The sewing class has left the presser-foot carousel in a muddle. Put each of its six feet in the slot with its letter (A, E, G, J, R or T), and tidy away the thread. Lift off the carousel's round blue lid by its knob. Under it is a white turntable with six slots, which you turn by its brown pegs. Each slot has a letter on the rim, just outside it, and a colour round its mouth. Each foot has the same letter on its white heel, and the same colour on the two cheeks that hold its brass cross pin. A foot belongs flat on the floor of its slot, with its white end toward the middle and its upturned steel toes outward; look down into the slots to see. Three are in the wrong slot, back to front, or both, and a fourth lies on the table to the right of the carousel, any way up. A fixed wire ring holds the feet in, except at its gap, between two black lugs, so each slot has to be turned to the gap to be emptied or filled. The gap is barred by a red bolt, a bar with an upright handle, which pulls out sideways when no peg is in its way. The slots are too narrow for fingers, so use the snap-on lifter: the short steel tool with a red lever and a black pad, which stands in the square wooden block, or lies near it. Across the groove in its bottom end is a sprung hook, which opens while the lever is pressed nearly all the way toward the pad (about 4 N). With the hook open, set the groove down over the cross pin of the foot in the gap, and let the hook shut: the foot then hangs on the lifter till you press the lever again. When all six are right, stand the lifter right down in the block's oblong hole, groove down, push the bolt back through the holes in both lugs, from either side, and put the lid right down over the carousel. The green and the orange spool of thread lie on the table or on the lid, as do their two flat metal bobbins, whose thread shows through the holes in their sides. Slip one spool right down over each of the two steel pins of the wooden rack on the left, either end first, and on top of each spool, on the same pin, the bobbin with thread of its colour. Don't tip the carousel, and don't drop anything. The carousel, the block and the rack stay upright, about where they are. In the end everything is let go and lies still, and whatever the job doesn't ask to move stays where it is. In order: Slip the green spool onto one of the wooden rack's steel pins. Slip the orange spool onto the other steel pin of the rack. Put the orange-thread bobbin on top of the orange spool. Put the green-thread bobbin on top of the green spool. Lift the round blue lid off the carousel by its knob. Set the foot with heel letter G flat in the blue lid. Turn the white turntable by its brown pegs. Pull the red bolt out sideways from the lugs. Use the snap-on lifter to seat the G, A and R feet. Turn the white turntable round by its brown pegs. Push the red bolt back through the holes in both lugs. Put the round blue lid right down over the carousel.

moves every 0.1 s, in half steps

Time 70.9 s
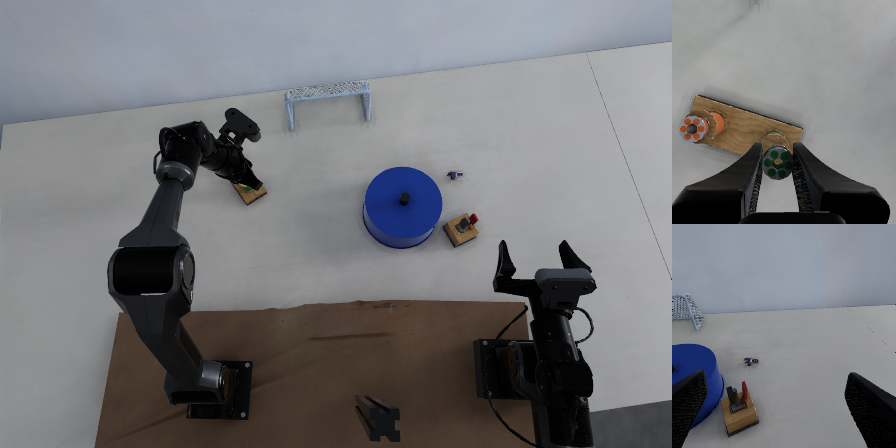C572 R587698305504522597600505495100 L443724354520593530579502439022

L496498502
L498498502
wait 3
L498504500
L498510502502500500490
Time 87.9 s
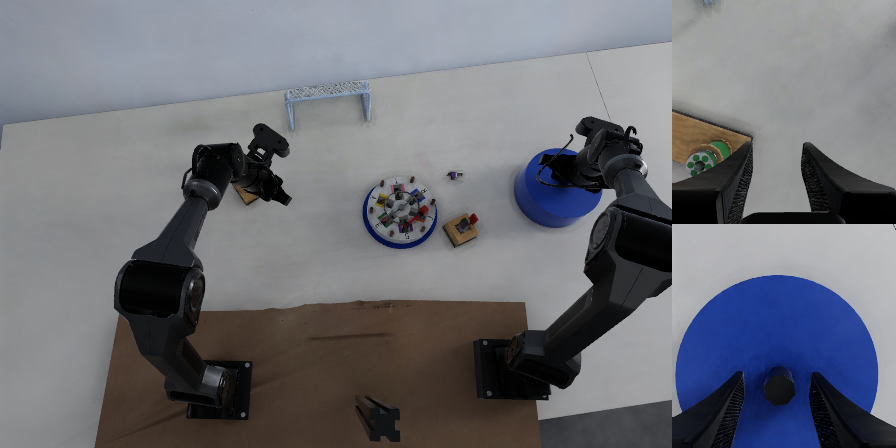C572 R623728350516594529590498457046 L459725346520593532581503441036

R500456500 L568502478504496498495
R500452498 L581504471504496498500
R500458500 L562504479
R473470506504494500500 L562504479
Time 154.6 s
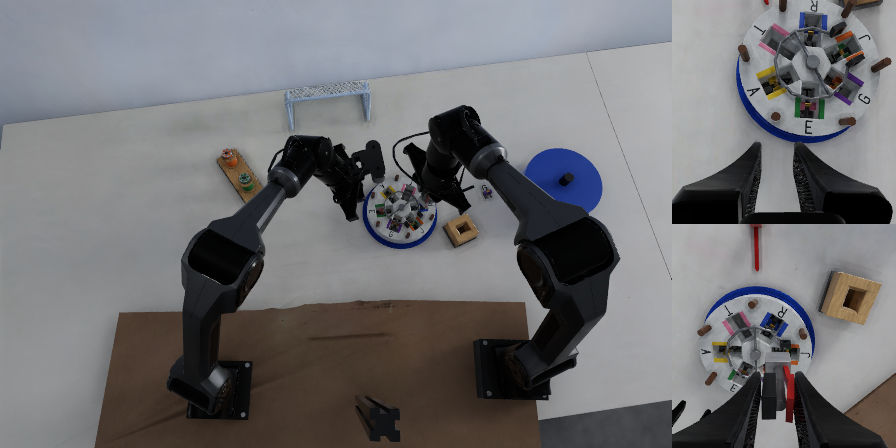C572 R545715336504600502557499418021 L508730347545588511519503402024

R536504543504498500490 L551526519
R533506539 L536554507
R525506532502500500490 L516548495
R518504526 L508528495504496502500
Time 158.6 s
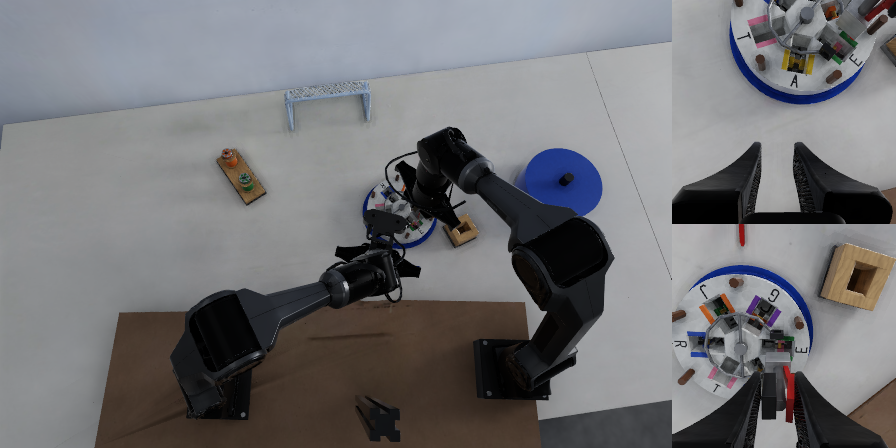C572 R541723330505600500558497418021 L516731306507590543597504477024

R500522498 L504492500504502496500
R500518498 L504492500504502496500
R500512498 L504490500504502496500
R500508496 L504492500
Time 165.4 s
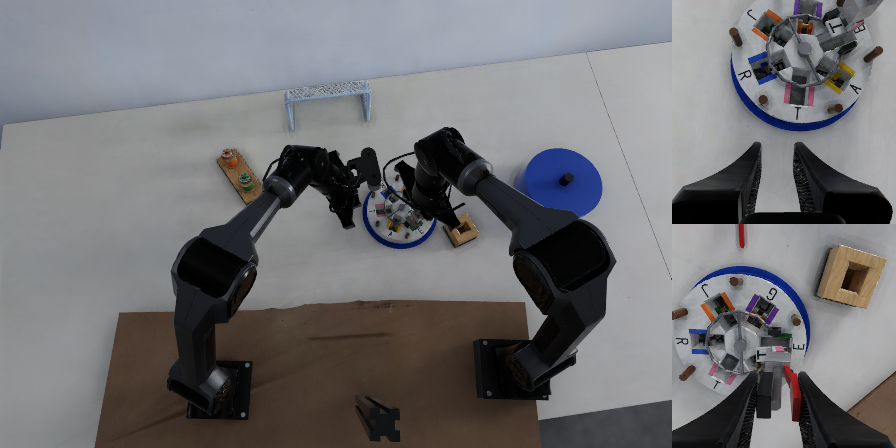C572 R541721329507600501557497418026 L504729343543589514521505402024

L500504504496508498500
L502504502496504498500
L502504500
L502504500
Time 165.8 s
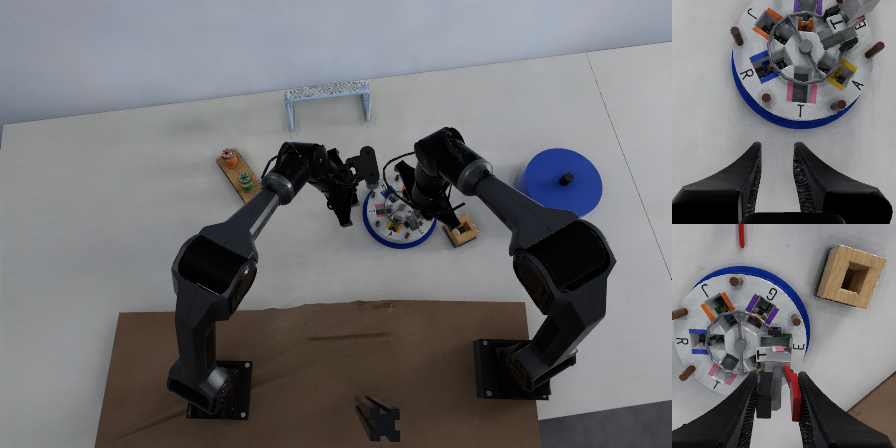C572 R541721329507600501557497418026 L503729344543589513519505402024

L502504500
L502504500
L502504498
hold
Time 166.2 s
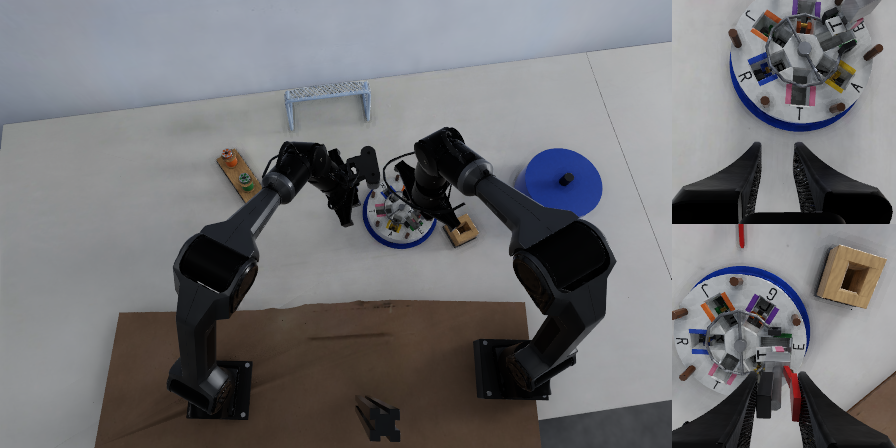C572 R541721329507600501557497418026 L504730344544589512519504402024

hold
hold
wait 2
R521480508
R541458516
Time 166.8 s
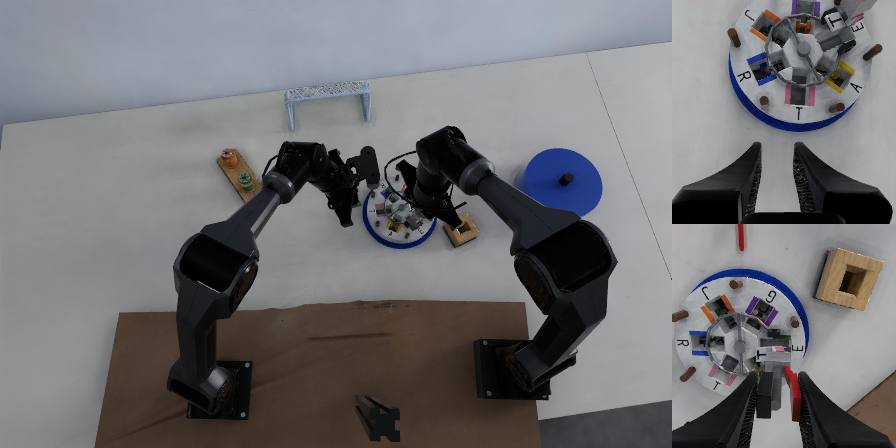C572 R543719330507600501557497418026 L504730344544589511519503402024

R539460515
R551474519 L525498514
R562492522 L550498528
R576498527 L563498536
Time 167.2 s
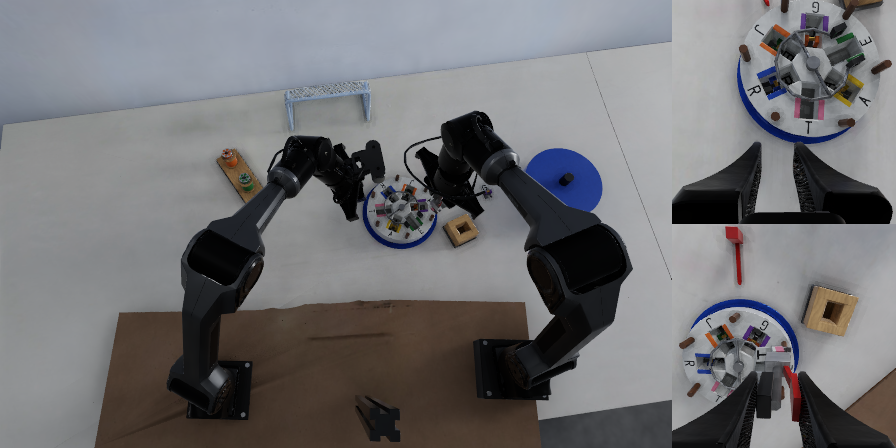C572 R552715334507600502557497418026 L508730348546588512519503402024

R572500526 L554526521
R564502524 L538554507
R545502518 L516548495
R529504513 L507528495502496504500
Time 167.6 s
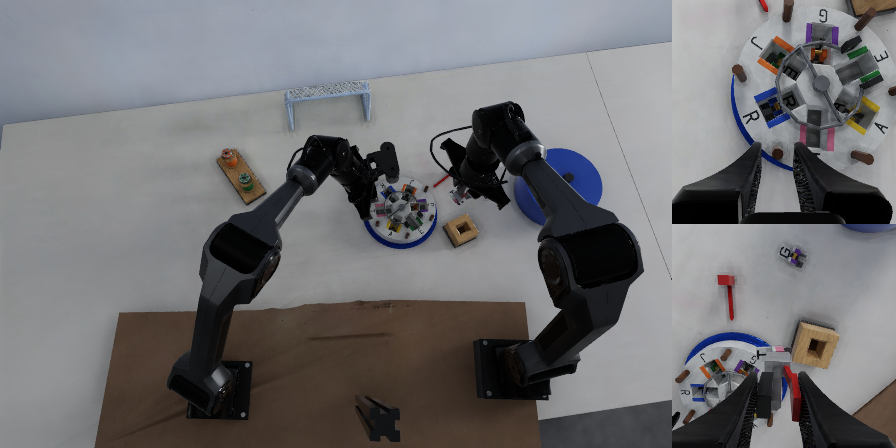C572 R563714338507600503557498418026 L514736348545589509519501402024

R512506505 L502508472502486502500
R502508500 L501502448502474502500
R496508500 L501498444502464500500
R494508497 L507494444502458498500
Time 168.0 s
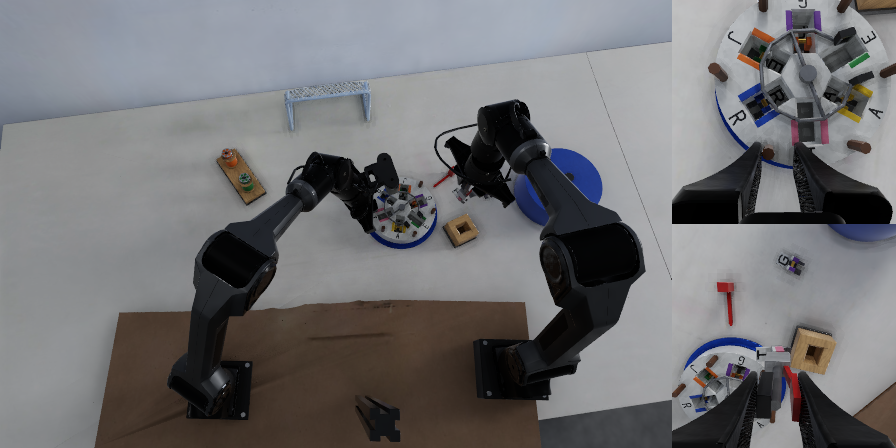C572 R565714339507600503558498418026 L513738341541590516533501406024

R496508498 L515492449502456498500
R496506498 L518492451504456498500
R498504500 L524490454504454498500
L528490456504454496500
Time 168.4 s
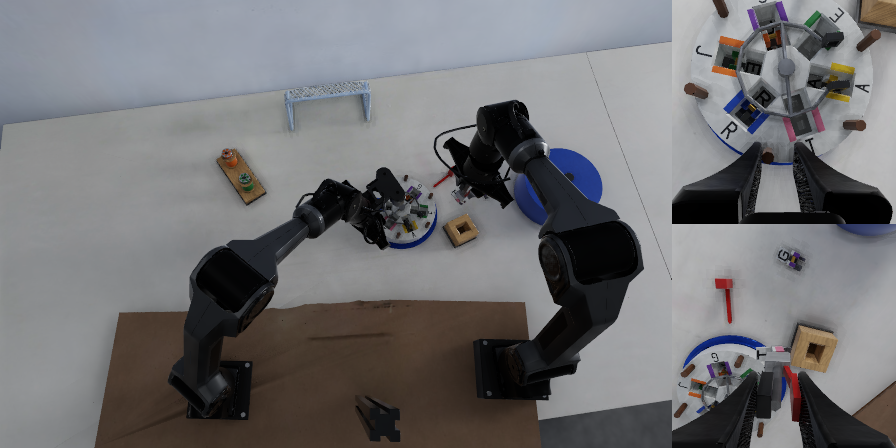C572 R564715338506600501557497418026 L515738331535590525556501417024

L532490461504454496500
L535490463504454496500
L541490469504454496500
L545488472504454496500
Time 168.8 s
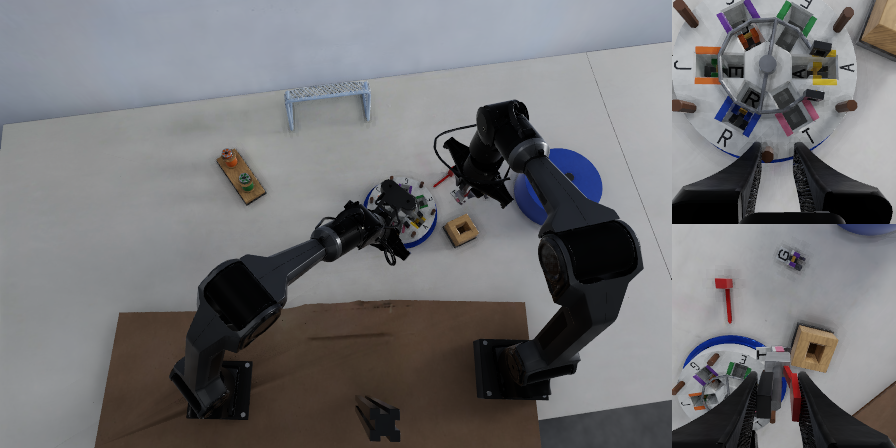C572 R564715338506600501557497418026 L520737324527590534576502435024

L548488478504454496500
L552492482504454496500
L553494489502454498500
L553494493502456498500
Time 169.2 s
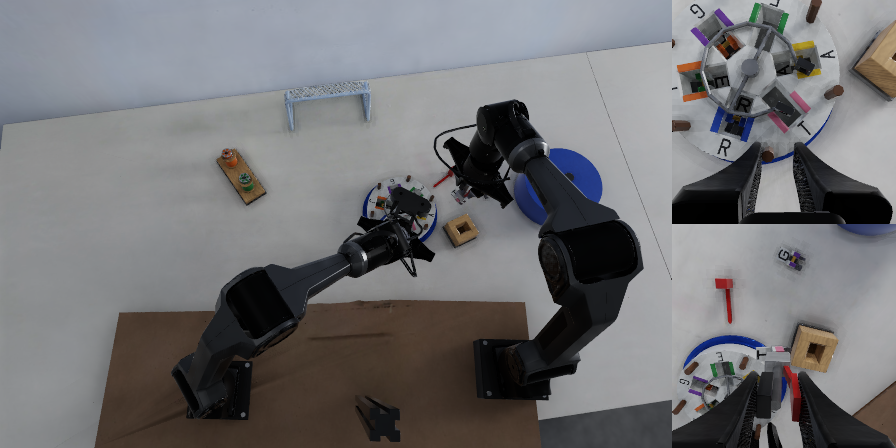C572 R564715338506600501557497418026 L528737320517590540590503457024

L548494498502460498500
L544494502502462498500
L530494503504476498500
L516496501504488498500
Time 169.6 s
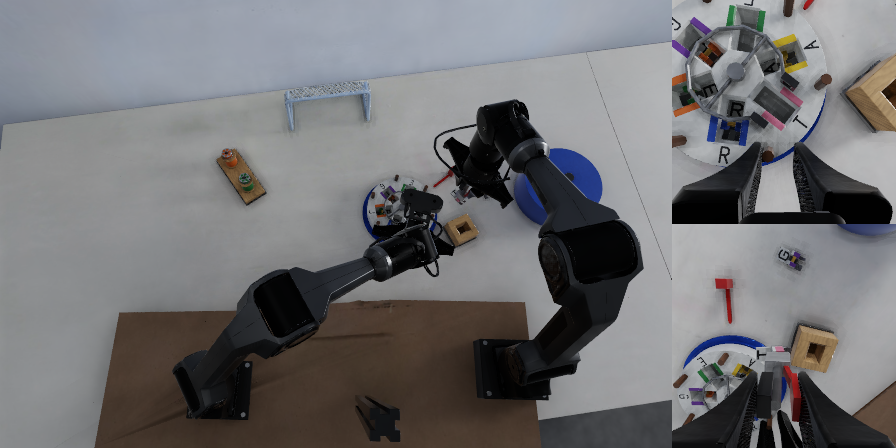C572 R564715338506600501557497418026 L534737319509590543597503475024

R479500492 L489478485
R459500482 L471458469
R461500483 L470458471
R446500475498500502500 L459466468
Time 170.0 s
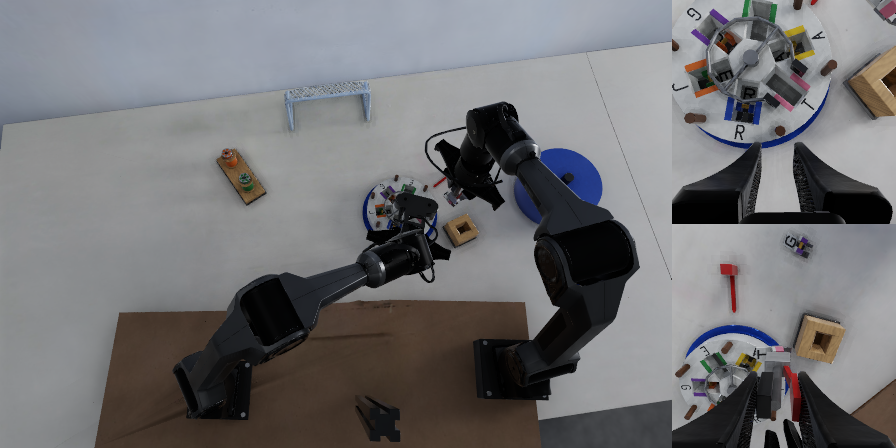C572 R559715337506600501558497419026 L531733315508590543597502476024

R435500468 L445478465
R433500466 L441488463
R431500466 L456488472
R437502466 L472486479506504497500
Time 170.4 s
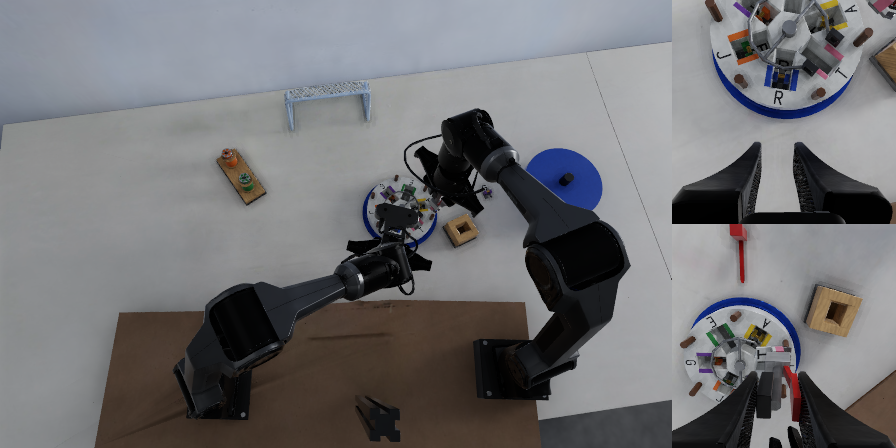C572 R549716333506600501559497419026 L521732309506590542597504477024

R443504469 L481486484506504497500
R452504474 L487488487504504496500
R471514483 L491488491504502496500
R487522491 L495490493504502496500
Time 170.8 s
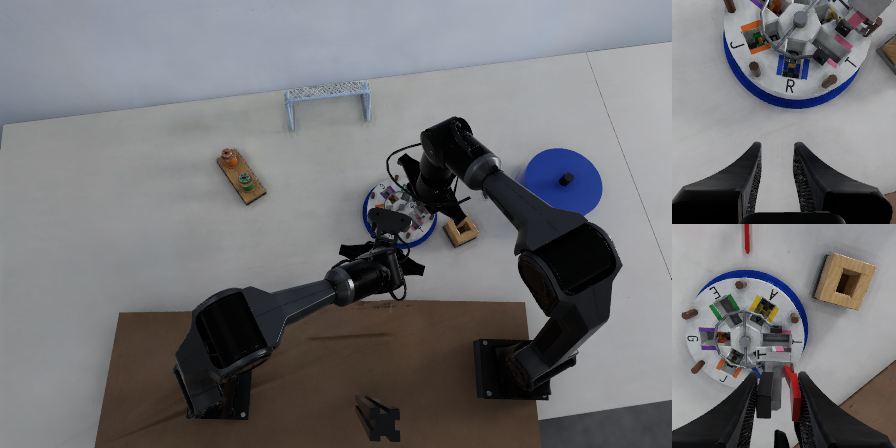C572 R542716330506600500559497419026 L517731307507590543597504477024

R494528495500502502500 L496490496504502496500
R498530496 L496490496504504496500
R496528496 L498490496504504496500
R498520498 L500492498504504496500
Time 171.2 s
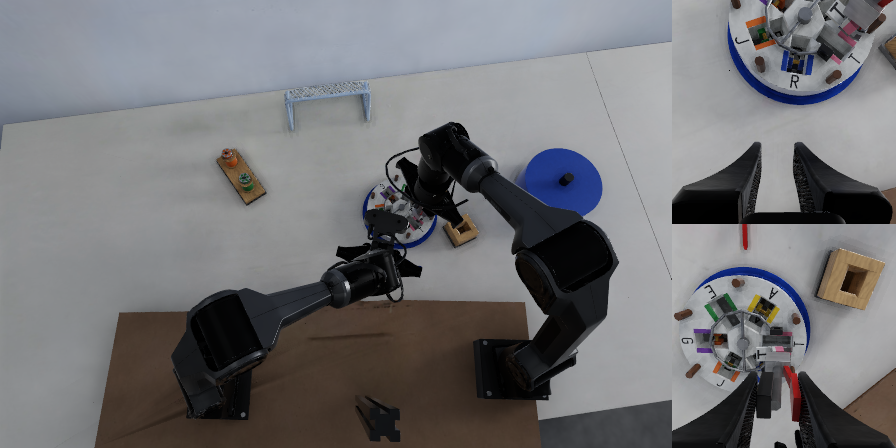C572 R541719330505600501558498419026 L516731306507590543597503477024

R498520498 L502492500506504499500
R500520496 L504492500506504499500
R500522496 L504490500504502496500
R500518496 L504492500
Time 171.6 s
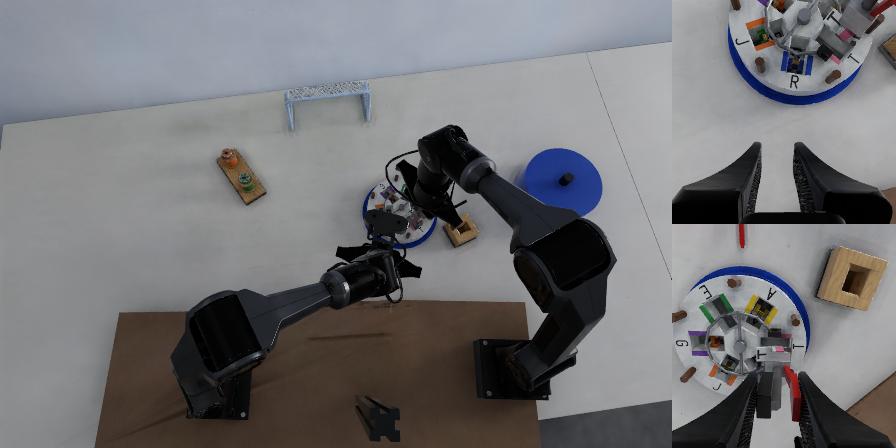C572 R541721330505600500558497419026 L516730306507590543597503477024

R498512496 L504494500
R498508496 L502496500
R500508496
R500508496
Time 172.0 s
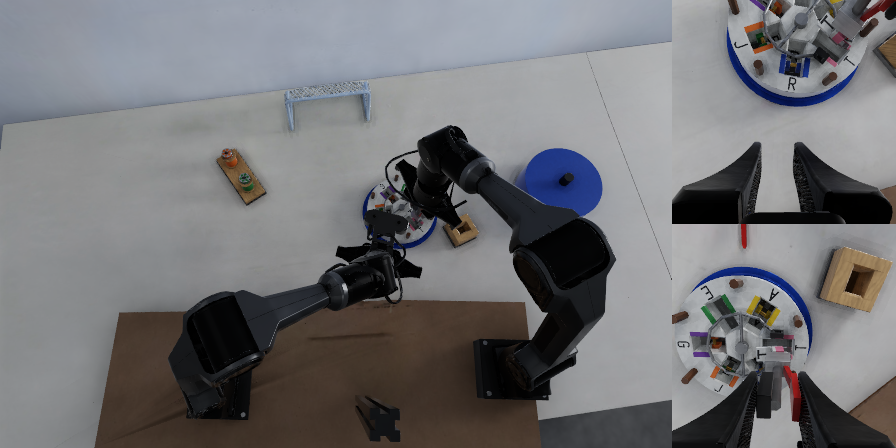C572 R541722330505600501558498419026 L517730307509589544597503476024

R500508496
R498506496
R498504498
hold
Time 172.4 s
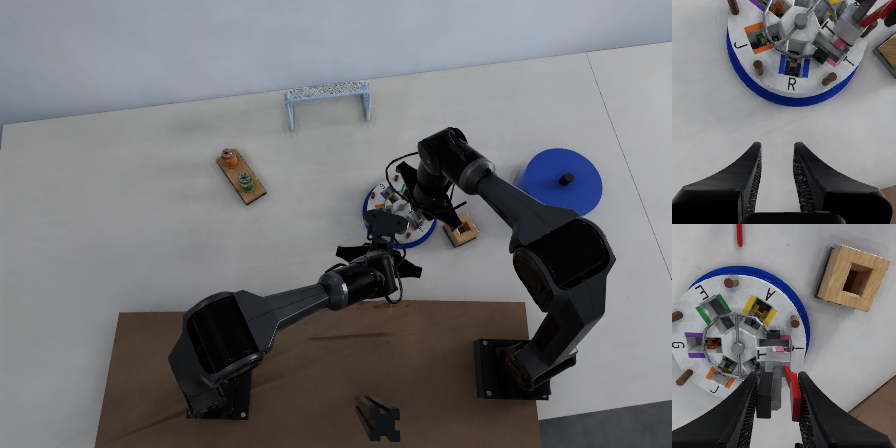C572 R542723329505600500558497419026 L517730307509589544597503476024

hold
hold
hold
hold
